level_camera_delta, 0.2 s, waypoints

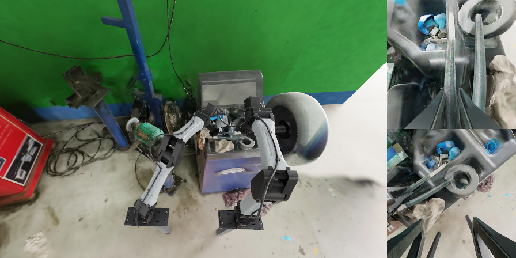R 269 636 472, 15 92 36, 85 7 -52, 57. L 183 770 573, 71 71 7, 4 6 -100, 17. Camera 1676, 0 79 62, 100 0 0

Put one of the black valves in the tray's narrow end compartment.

R500500500500500500499 L511466498497506488485
